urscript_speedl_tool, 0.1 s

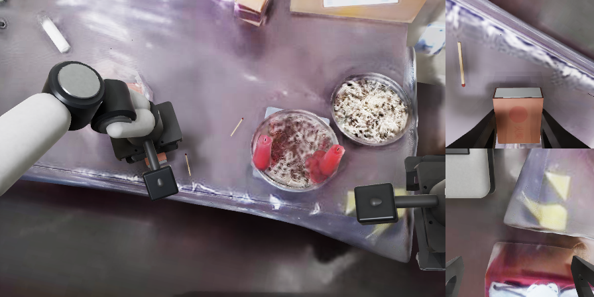R 258 581 113, -1 100 -1, 1 1 100, 89. L -117 701 257, -1 100 0, -94 0 -33, 34. Camera 739, 0 94 35, 100 0 0

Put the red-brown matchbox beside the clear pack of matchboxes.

speedl(in_tool([0.000, 0.000, 0.000, 0.00, 0.00, 0.00]), a=5) # right
rq_move(3) # right
speedl(in_tool([-0.006, 0.004, 0.024, 0.00, 0.00, 0.00]), a=5) # left
rq_move(176) # left
